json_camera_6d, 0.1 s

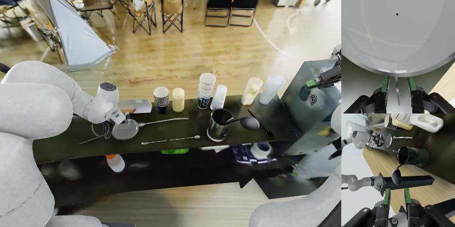R 564 -115 715, -87 31 39, 48 30 82, 28. L -353 113 979, -27 66 70, 29 75 -60, 36. Camera 868, -2 -61 -79
{"right": {"position": [0.564, -0.115, 0.715], "rotation": [-0.141, -0.900, 0.413, 0.478, 0.304, 0.824], "gripper": 0.028}, "left": {"position": [-0.353, 0.113, 0.979], "rotation": [0.917, -0.041, 0.396, 0.291, 0.747, -0.597], "gripper": 0.036}}

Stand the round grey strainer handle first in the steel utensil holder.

{"right": {"position": [0.564, -0.115, 0.715], "rotation": [-0.141, -0.900, 0.413, 0.478, 0.304, 0.824], "gripper": 0.028}, "left": {"position": [-0.354, 0.113, 0.979], "rotation": [0.917, -0.046, 0.397, 0.295, 0.747, -0.595], "gripper": 0.000}}
